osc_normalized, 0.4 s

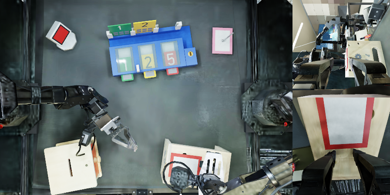R -200 -193 140, -1 -1 -100, 99 -16 -1, 30. L -122 24 151, -77 -64 0, 0 0 -100, 28. Camera -1 1 853, 5 -2 -100, 0 -100 2

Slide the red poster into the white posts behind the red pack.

[0.008, 0.049, -0.002, 0.000, 0.000, 0.000, 0.06, 0.000, 0.000, 0.000, 0.000, 0.000, 0.000, 0.10]
